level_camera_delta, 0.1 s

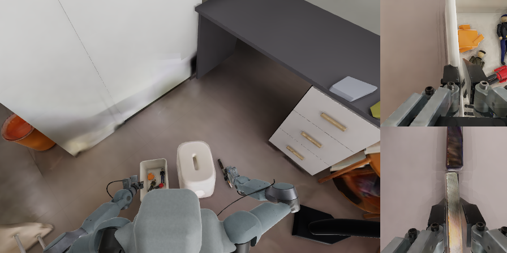R 275 1518 438, -19 87 46, 93 0 38, 15. L -328 1437 355, 14 84 52, 97 -21 8, 8. Camera 1542, 1 87 49, 100 -1 0

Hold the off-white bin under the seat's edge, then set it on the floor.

R504506500500500500485 L500500500500500500492
